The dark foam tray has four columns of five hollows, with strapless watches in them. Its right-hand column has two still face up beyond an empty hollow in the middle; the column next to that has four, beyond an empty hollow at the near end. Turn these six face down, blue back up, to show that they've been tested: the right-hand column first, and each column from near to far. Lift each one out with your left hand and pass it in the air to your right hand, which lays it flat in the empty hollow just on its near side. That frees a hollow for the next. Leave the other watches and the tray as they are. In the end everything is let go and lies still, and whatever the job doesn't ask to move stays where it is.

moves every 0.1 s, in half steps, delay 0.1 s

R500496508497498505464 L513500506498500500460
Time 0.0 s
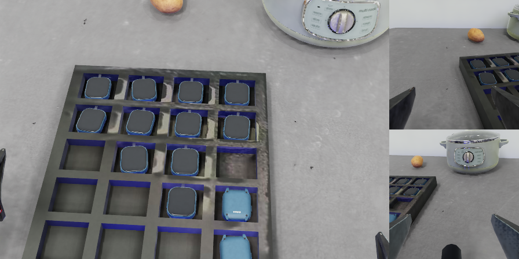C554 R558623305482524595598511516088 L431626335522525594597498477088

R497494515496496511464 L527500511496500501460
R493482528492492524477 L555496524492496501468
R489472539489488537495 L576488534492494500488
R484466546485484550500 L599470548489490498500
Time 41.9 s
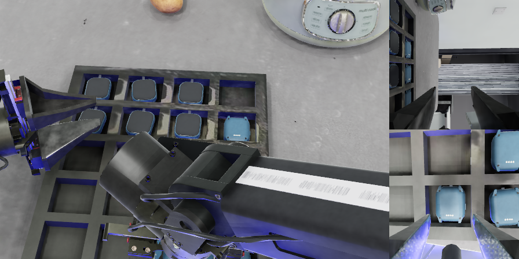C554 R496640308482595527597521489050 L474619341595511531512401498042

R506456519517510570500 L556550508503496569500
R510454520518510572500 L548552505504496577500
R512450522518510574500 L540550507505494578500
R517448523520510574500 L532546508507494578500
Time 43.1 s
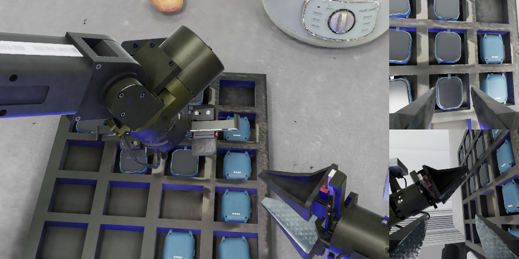C554 R522622321420510559507599492052 L495642345512591539599491491042

R528458507512498522500 L501530508504494520500
R513474502508496511500 L499514506503494507500
R502484498505496505500 L500502508502496502500
R497490496504496501500 L501496508
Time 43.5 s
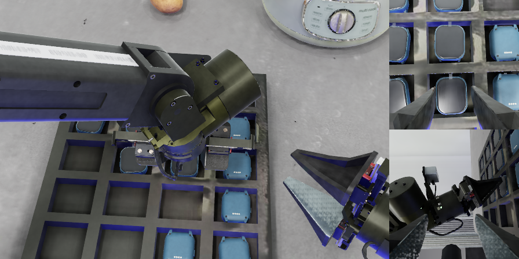C554 R526618322420501560498600496052 L496646345504592540600500492042

R497490496 L501498506
R497490496 L501498506
R497492496 L501498506
R498496498 L501498504
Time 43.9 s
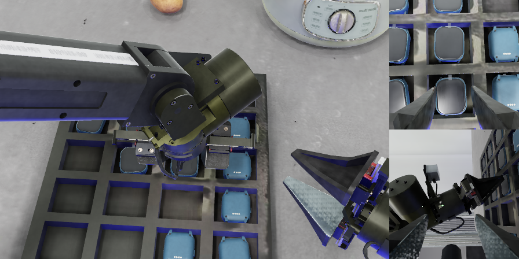C554 R526617322419500559498600496052 L496646345504592540600499492042

R498496500
hold
hold
hold
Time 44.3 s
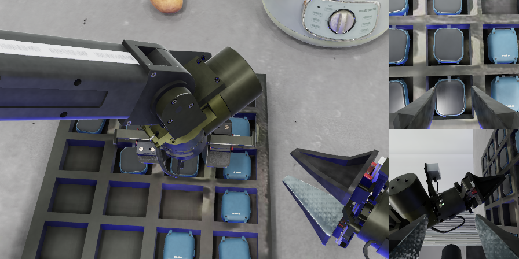C554 R526617322419500559498600497052 L496646345504591540600499492042

L496502503502496502500
L493506505
L494508503
L496508501
L498512498
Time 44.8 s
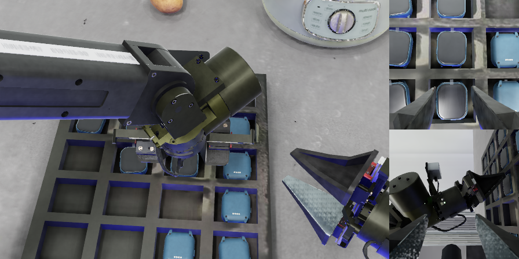C554 R526617322419500559498600498052 L495646346503591541600499494042

L498516498
L498518498
L498518498
L498516498
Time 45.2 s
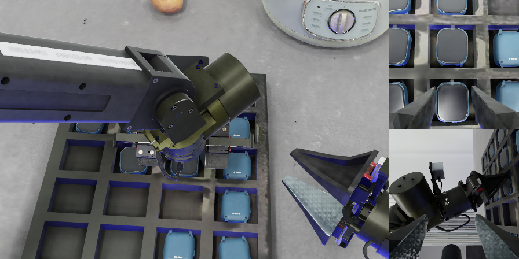C554 R526617322419500559498600498052 L495649346503591541600500494042

L498514498
L498510498
L498506498
L498504498
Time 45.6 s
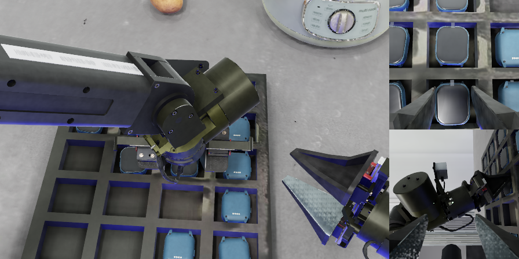C554 R526617322419500559498600498052 L495650346503591542600499494042

L497504496
L498504498498500500486
L500502498500500500486
L500502498500500500490
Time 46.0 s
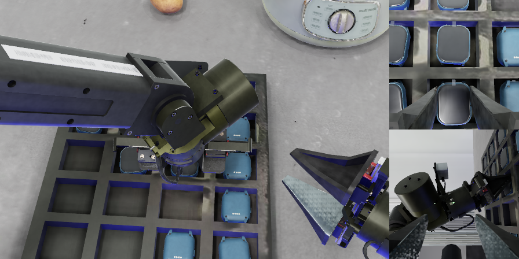C554 R526617322419500559498600498052 L495650346503591541600500494038

L500500500500500500491
L500500500500500500491
L500490498
L500478498
L500460498497500496490
L502446500499500492490
L502446498494504471490
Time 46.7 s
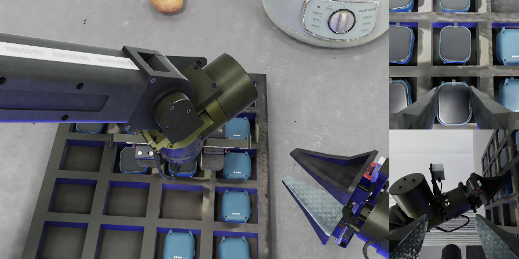C554 R526617322419500559498600498052 L495645346504591541600498494038

L499452494489508453490
L501456494486512437490
L511458492487516431490
R494500501 L513458491488516427490
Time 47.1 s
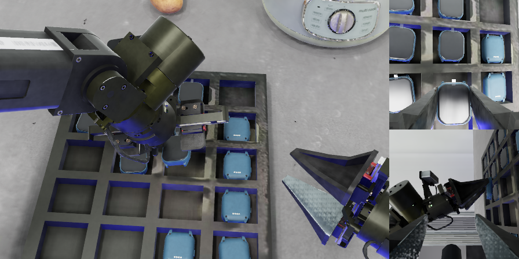C554 R526617322419500559498600498052 L493638344536588532593465493037

R486500503 L515456491490516427490
R469500508 L512452490490516427490
R456500513 L512448490490518425490
R436500516 L510446488490516425490
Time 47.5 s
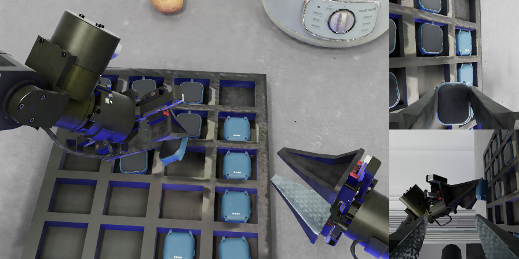C554 R520616322418499557498600498052 L493634342572566521569428493037

R423502521 L508446486490516425490
R417504522 L503440483490516425490
R419504524 L499438482490516425490
R433504521 L496438480493516432490
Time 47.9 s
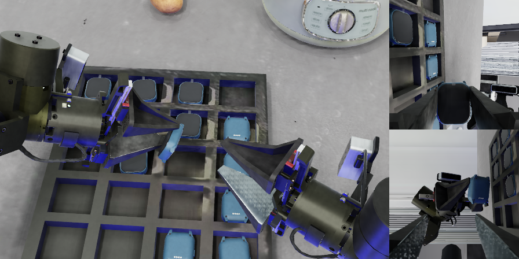C554 R503616325418499557498600499052 L492628340595530511530405499037

R444506517 L494438481497514442490
R464506513 L493444483500512457490
R478506510 L493454483500510469490
R491506508 L495470487503506483490
